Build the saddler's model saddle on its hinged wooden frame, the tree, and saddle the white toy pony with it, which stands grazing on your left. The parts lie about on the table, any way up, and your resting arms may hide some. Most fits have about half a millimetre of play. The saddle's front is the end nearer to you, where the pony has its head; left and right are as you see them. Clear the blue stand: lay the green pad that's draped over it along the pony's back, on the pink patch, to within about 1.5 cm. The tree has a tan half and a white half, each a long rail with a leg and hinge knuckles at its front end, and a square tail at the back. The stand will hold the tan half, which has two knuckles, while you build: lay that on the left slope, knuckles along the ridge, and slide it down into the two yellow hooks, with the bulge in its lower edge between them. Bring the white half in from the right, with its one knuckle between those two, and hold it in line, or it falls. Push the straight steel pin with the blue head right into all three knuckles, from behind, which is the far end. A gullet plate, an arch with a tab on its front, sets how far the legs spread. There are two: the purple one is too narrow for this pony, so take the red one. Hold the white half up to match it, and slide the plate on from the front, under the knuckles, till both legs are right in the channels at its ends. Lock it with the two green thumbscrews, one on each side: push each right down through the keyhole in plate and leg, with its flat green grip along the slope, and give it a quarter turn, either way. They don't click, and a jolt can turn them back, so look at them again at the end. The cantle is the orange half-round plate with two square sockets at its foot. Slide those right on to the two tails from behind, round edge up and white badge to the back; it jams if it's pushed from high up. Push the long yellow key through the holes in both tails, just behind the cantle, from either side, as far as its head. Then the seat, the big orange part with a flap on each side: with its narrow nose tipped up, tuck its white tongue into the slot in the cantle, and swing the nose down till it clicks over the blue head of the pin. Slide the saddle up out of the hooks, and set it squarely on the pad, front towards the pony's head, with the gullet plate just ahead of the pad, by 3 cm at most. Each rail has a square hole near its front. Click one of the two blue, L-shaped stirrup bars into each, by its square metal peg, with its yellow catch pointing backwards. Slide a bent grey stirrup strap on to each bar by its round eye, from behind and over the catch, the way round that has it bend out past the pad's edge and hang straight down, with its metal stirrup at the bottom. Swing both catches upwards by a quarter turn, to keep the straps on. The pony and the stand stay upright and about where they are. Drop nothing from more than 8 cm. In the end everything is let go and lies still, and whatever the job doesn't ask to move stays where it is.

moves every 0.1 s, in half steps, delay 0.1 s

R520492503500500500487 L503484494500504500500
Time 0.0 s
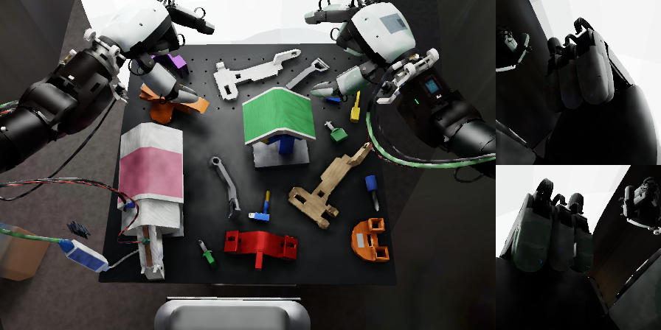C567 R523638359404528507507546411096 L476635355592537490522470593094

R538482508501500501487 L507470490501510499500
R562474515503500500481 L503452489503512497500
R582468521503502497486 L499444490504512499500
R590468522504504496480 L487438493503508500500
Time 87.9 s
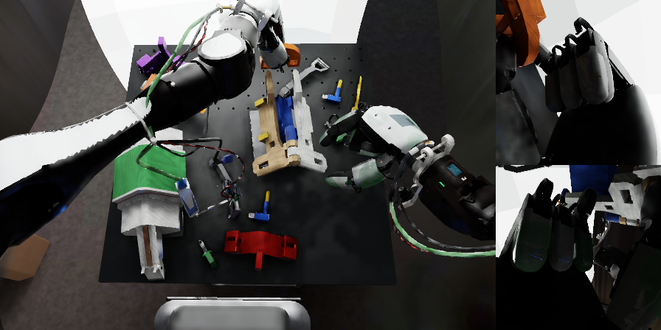C567 R528658319405530493507501400051 L511644365577563507493498600010

R480506497
R486504497
R487502498499500501493
R490502498499500501493
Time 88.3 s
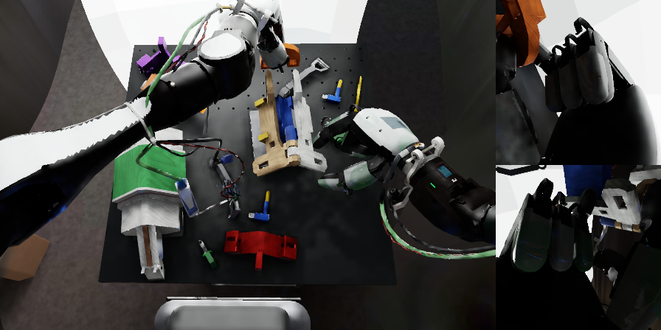C567 R525658319405530493508501400050 L511644365577563507493498600010

R492502500499500501490
R493502498500500500493
R496500498500500500477
R499500499499500501479
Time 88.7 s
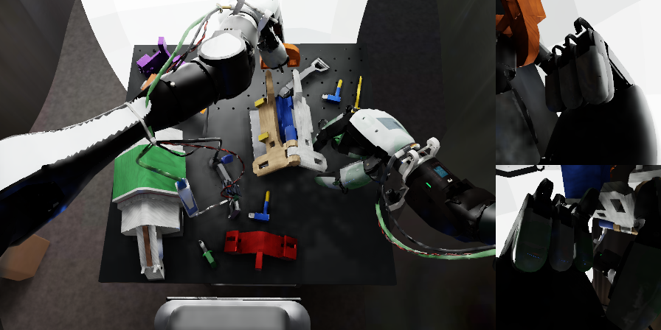C567 R524659319405530493507501400036 L511644365577563507493498600010

R500500500500500500487
R501500501500500500490
R500500500500500500490
R501500501500500500490
R504498502500500497490
R506496503502500493490
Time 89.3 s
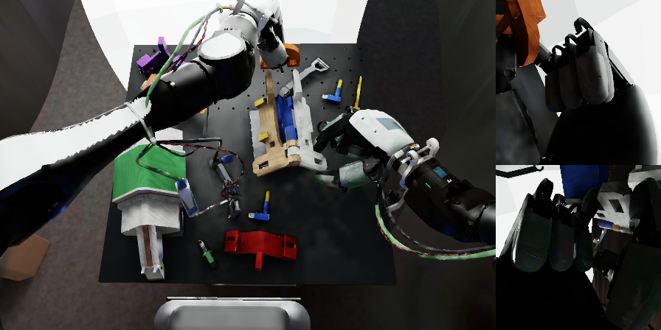C567 R524659319405530493507500400032 L511644365577563507493498600010

R504496502
R503496500
hold
hold
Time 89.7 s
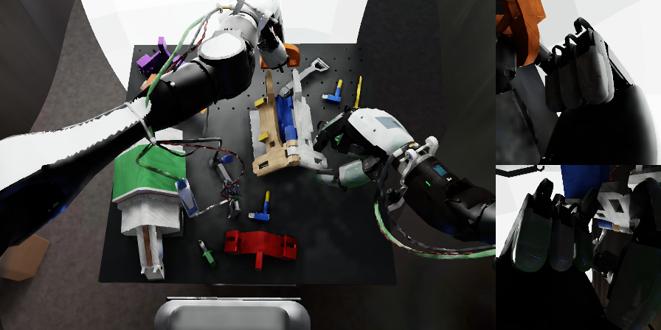C567 R524659319405531493507500400032 L511644365577563507493498600010

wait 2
L499498496
L500498492501500504495
L502498490501500507495
L503500489
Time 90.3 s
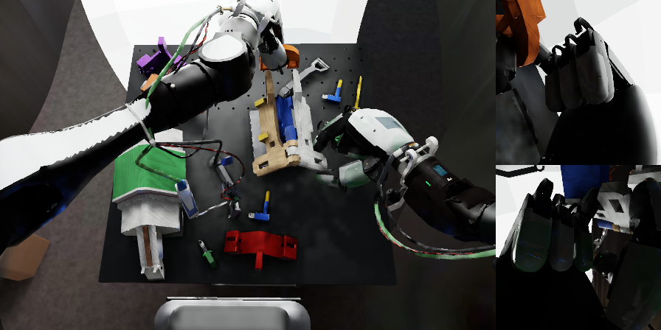C567 R524659319405531493507500400032 L511644364576564507492498600010

L505502487
L503504489
L502502490
L499502490
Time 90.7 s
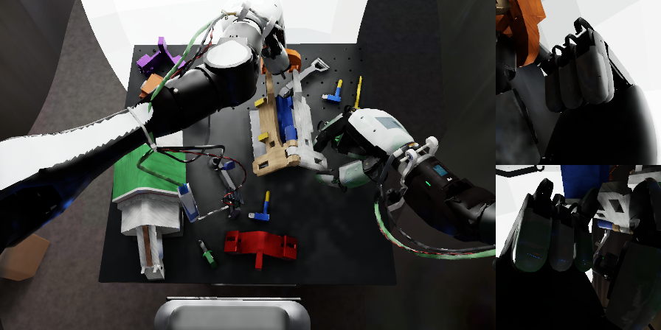C567 R524659319405531493507500400032 L512644362575565507493498600010

L497500491
L499500493
L499498493499500499495
L499500493
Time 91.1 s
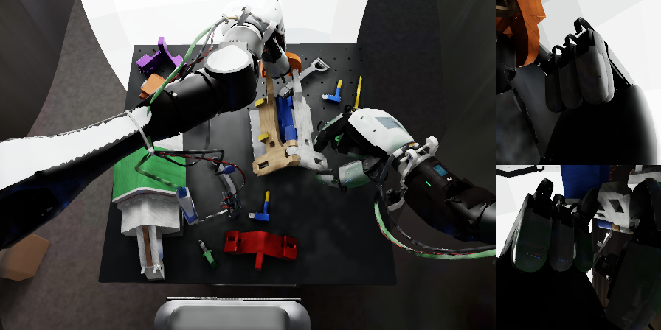C567 R524659319405531493507500400032 L511644360575565507493498600010

L499498493500500497495
L499498493
L497500491500500497495
L499500493
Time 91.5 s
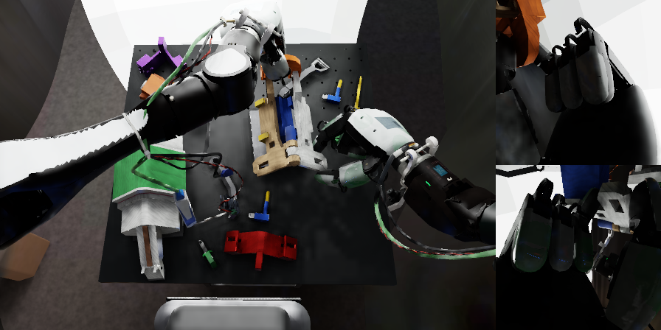C567 R524659319405532493507500400032 L511644359576564507492498600010

L499500490
L499500487
L500500486
L500500486
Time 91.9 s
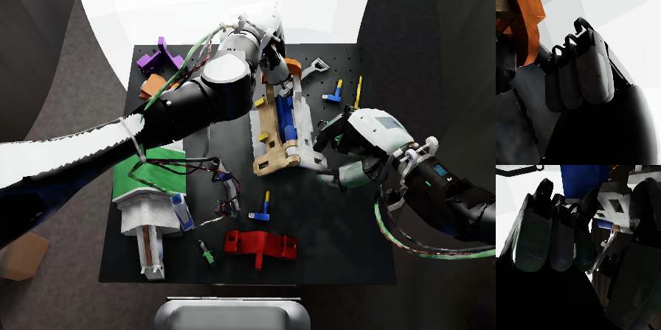C567 R524659319405532493508500400032 L511644357577564507493498600010

L500500492
hold
hold
hold
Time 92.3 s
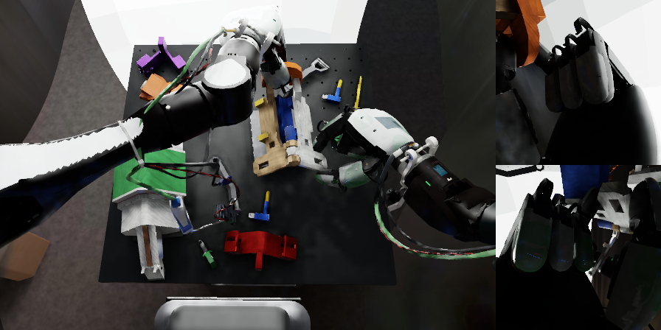C567 R524659319405532493508500400032 L512644355577564507493498600010

L500498494
L502496490
L502496487499500501495
L502496487
L500500486
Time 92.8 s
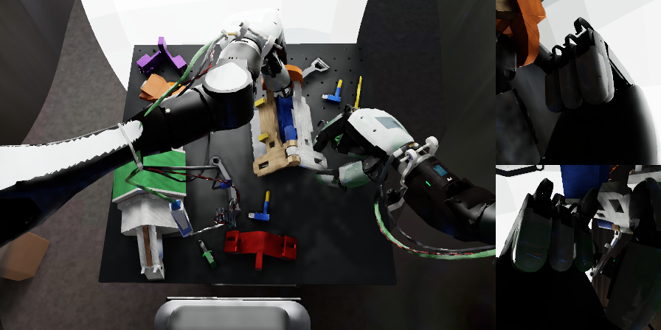C567 R524659319405532493508500400032 L512644353577564507493498600010

L500502486
L499502487
L499500487
L500500486
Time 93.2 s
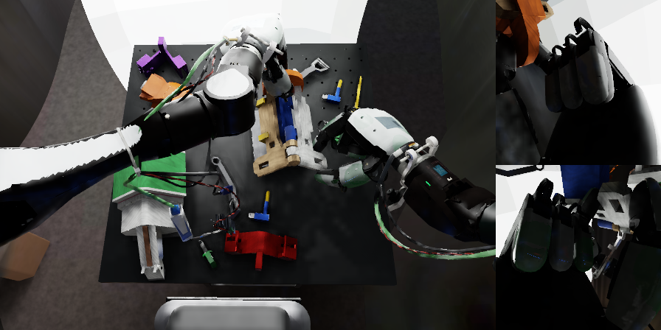C567 R524658319405532493508500400032 L512644351577564507493499600010

L500500486
L499500490
L502500493
L506498497
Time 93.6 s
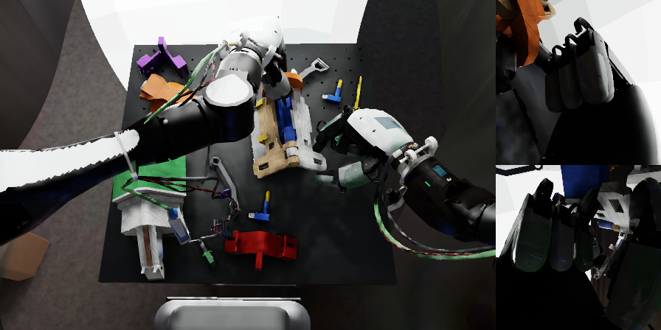C567 R523658318405532492508501400032 L511644350576564508492497600010

L507498502
L507500502
L506500500
L506498497
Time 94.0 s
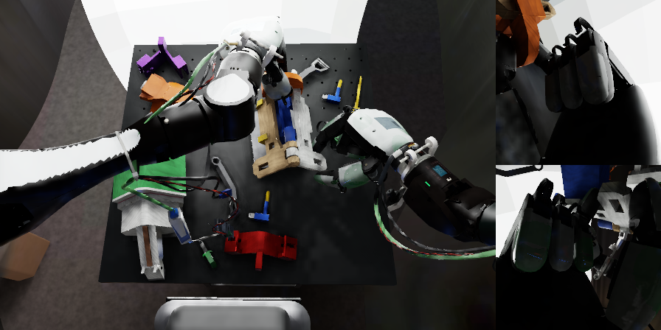C567 R524659318405532493508500400032 L512644350576564507492498600010

L506498497
L504500499
L504498499
L504498499
L504500499
L504500499
L504498499
L504498496
L503498497
L504498499
L499500499
L496500498500498500495
L496502496
L497504494
L497504494
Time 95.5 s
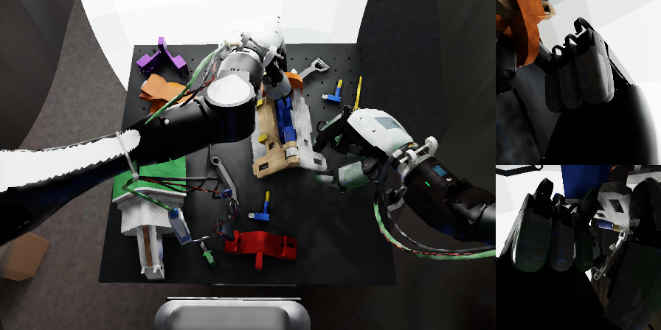C567 R523658318405532493508501400032 L512644350576565508492497600010

L499502496
hold
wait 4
L501502499499500501517
L501502499500500500517
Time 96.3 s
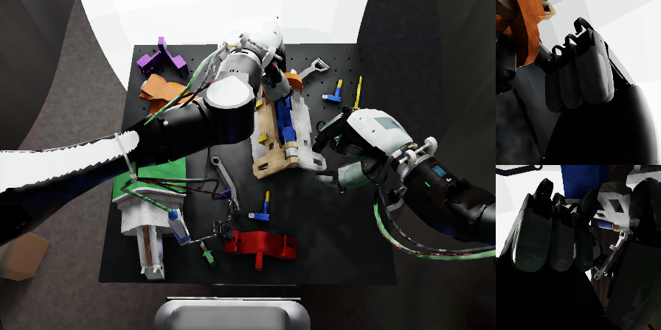C567 R523658318405532492508501400032 L511644350576564508492497600010

L501500499500500500512
L500500503501502501507
L500500503501502501506
L500498506503500500505
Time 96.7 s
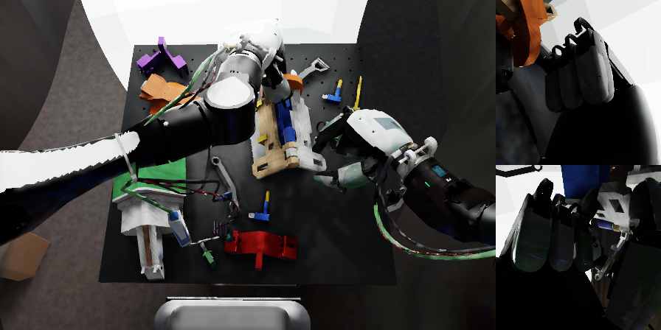C567 R523659318405532492508500400032 L511644349576565508491498600015

L500498506503500500505
L496490504503500500505
L491480505
L483460505
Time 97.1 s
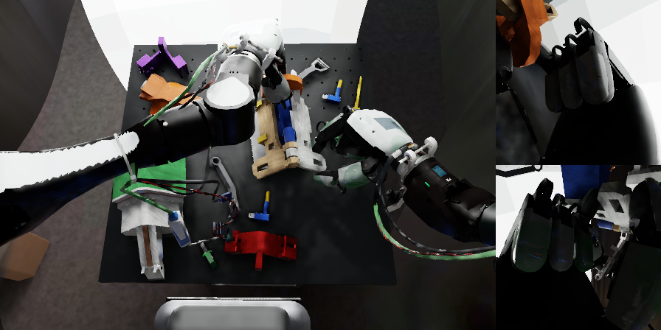C567 R523658318405532492508500400032 L511644349576565507492498600016

L477444505
L483456508
L490478510
L496494507
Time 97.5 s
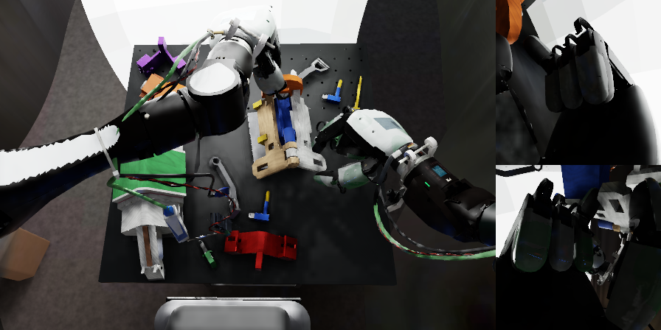C567 R523659318406532492508500400031 L508637349576564508492498600017

L498498504
L498498504
L498498504
L500498506
L500498506
L500498506
L500498506
L500498506
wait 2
R500502500500500500518
R500500500500500500518
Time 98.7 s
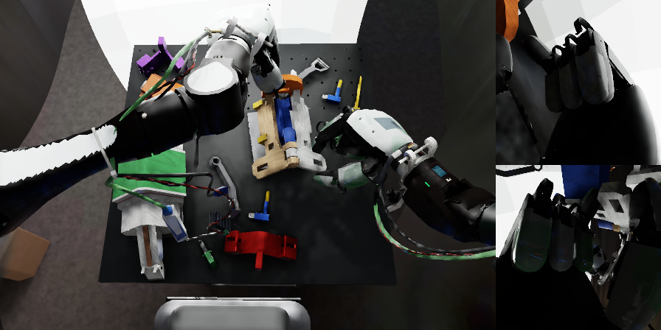C567 R523659318405532492508500400032 L508636349576564508492498600017

R500500500500500500510
R500500500500500500507
R500500500500500500506
R500500500500500500505
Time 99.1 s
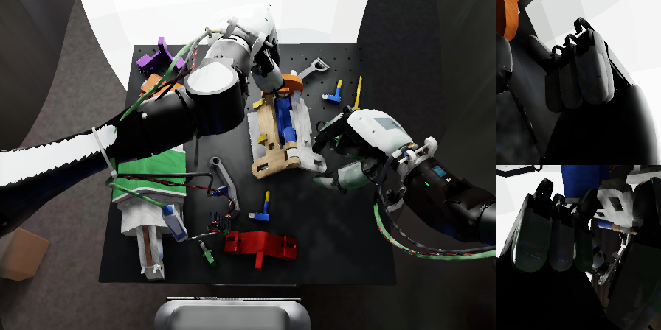C567 R523659318405532492508500400036 L508636349576564508492497600017

R501500501500500500505
R506492500500500500505
R510486499
R523470500
R534456504
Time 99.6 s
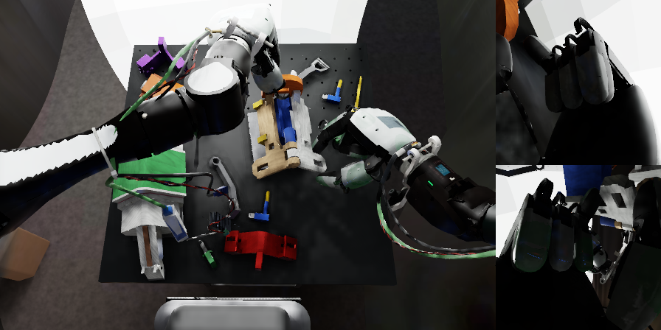C567 R525657318405531493508499400037 L508636349576564508492497600017

R528466506
R520482506
R508494503
hold
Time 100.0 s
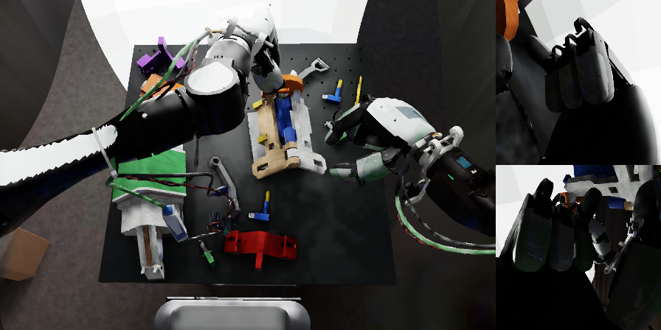C567 R529652319405532494507500400037 L508636349576564508492497600017

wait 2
R506482500 L497490500
R514464503 L494482500
R504460535504498504496 L493472496503506500500
R494462572507498507500 L495462491506512500500
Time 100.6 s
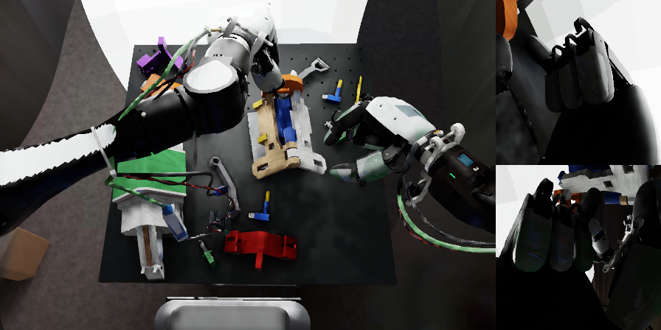C567 R529649319405530491509499400037 L507635349575565507493497600017

R480464600508496509494 L501474472510528504505
R464464610508496511495 L507488455514544509505
R458464607508498509493 L510496438515552510505
R458462598507500507494 L507498432517554509500
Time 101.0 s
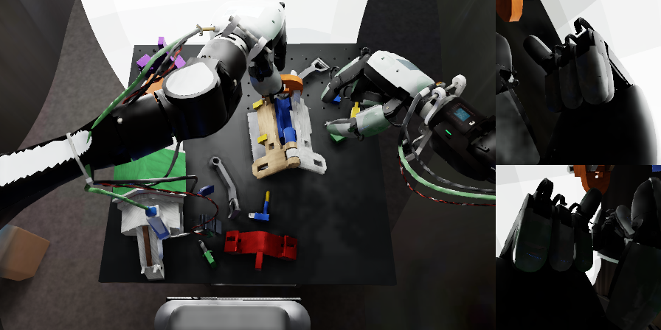C567 R527641336403524492509503400034 L509631343572569496516489598017

R456476573506500506500 L504498424517554509500
R456488553504500504500 L500498419518556510500
R461506523 L500500417520556509505
R466518505 L500502414520554506505
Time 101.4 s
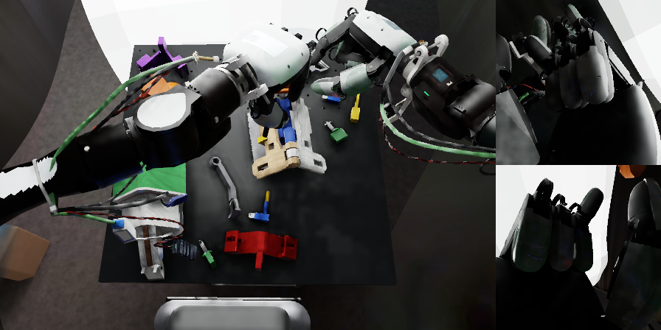C567 R521637349402521493508507401030 L512631328561576479553480582018

R476518498 L498510414520554509505
R482516498 L498516414518556510505
R492510500 L493528412514556512505
R496504498 L488536409511556514500
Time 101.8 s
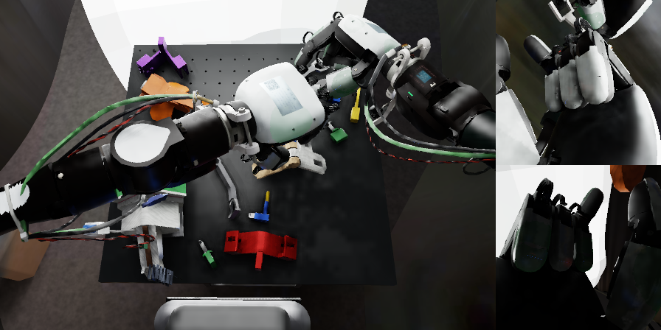C567 R517639349402521492509506401030 L513633312546584470582474552019

L475544408508556520500
L467550407507556521500
L455554410505554523500
L445556411502550526500
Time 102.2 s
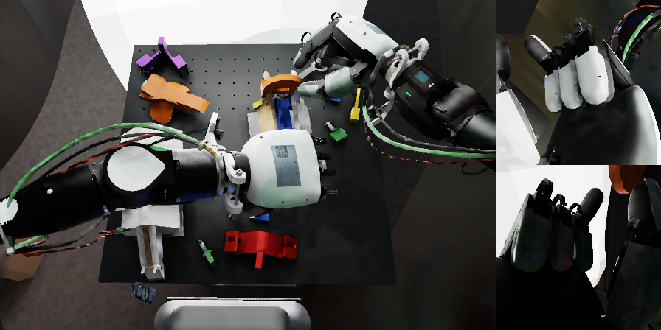C567 R516639349402520492509506401030 L509641294520591464598484514019

L448556428500540523500
L456556440498532518500
L475550466498516510500
L492542483
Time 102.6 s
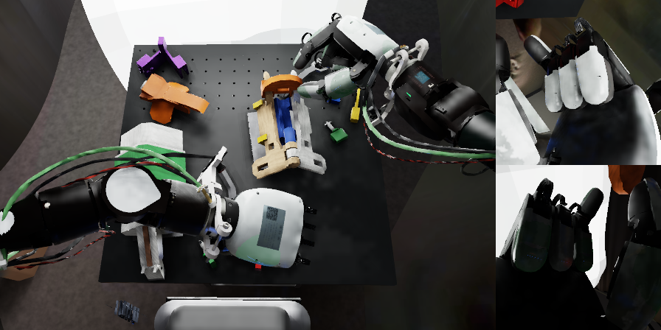C567 R516639349402520492509506401030 L500652281497593463599498487019

L499532493
L499526493
L500514494
L499506499
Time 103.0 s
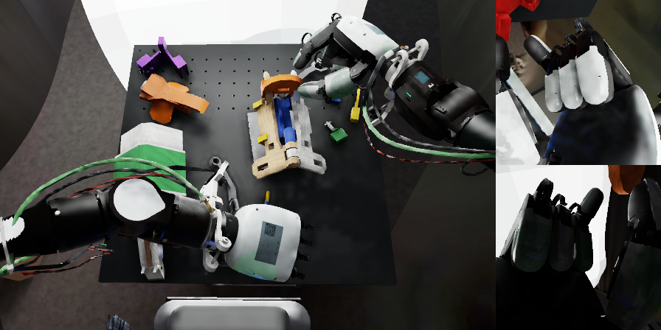C567 R516639349402520492509506401030 L500658279496592462599498485019

hold
hold
L501514499501496499500
L502528496503494500500
L499536493
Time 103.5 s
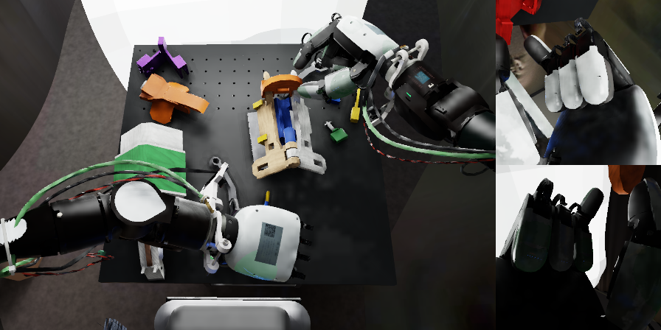C567 R516640349402520492509506401030 L500660279497593463599498487019

L500532492
L500522492497500500496
L500516494
L499510499500500500494
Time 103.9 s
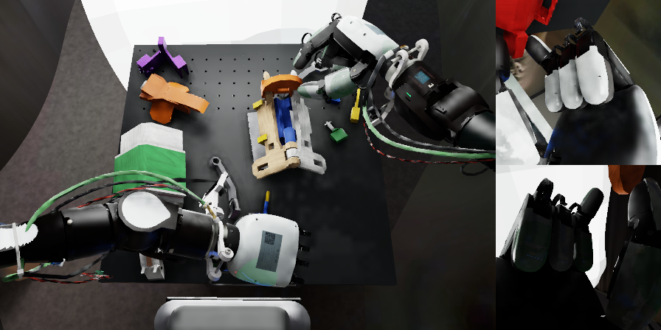C567 R516640349402520492509506401030 L500665278497593463599498488019

L499506499500500500495
L500502500499500501484
L500502500500500500485
L501500501501500499495
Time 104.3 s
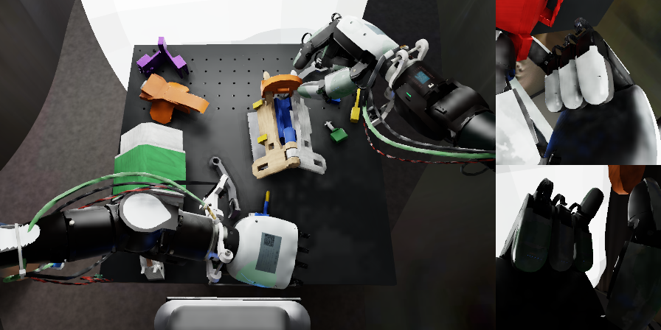C567 R516640349402520492509506401030 L500666277497593463599498488010

L500500500500498500495
L500500500500500500495
L500494500
L500488497
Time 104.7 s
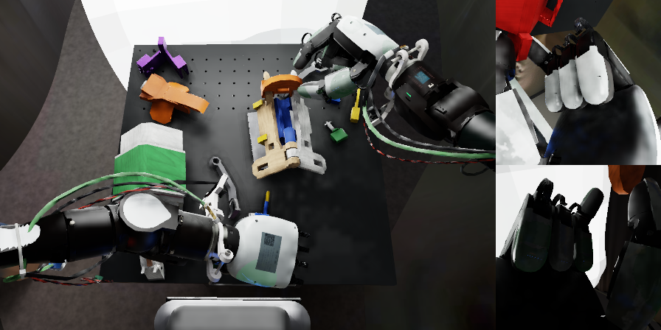C567 R516640349402520492509506401030 L500666278497593463599498488010

L501478499
L500470503
L501458504
L503452503
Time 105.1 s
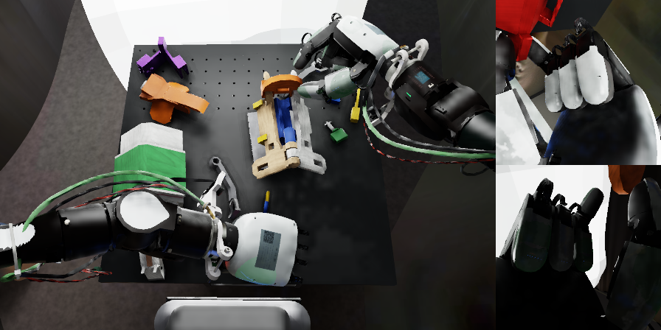C567 R516640349402520492509506401030 L499663278496593462599500489010

L503466503
L503482503
L501494501
L501496501
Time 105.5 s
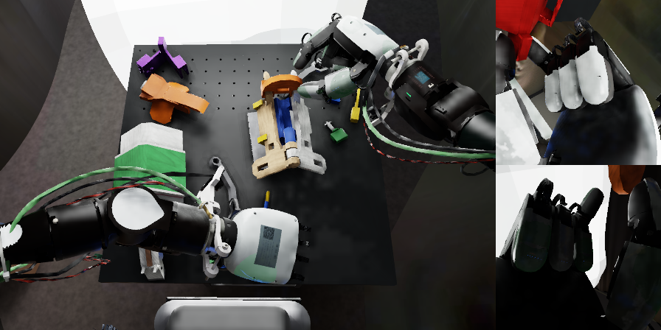C567 R516640349402520492509506401030 L499658278497593463599499489010

L501496501
L501496501
L501496501
L501496501
L501496501
L501496501
L501496501
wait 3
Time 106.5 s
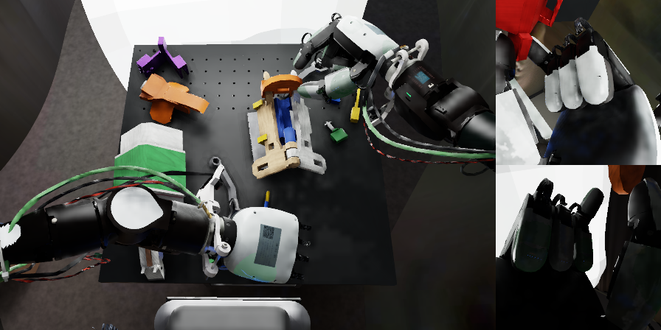C567 R516640349402520492509506401030 L499658278497593463599499489010

hold
L503486503
L506472506500498500495
L524476522501490501495
L540488533503484503495
L554494539503484503495
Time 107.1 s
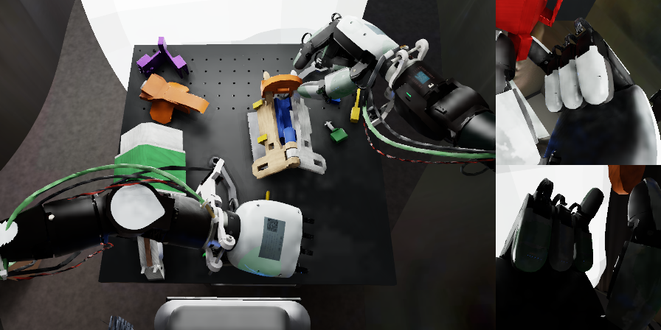C567 R516640349402520492509506401030 L501655280497592462600501493010

L563494537503486503495
R493512501 L566492537504486499495
R484524501 L566488531503488497495
R476528498 L553492529501490499495
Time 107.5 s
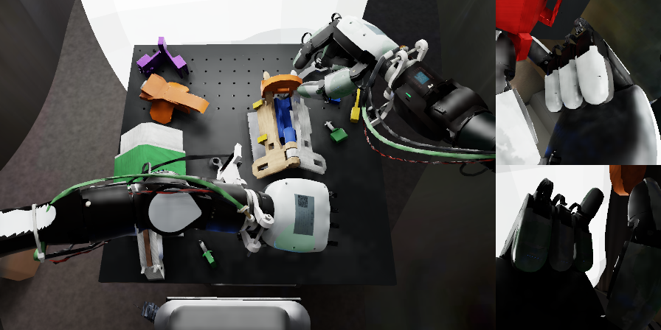C567 R516640349402521493509507401030 L510654287498593462600504506010

R472526497 L542494535501494499495
R475516497497500500493 L525496532
R482510498499500501493 L512498530
R489504497499498501489 L504500524
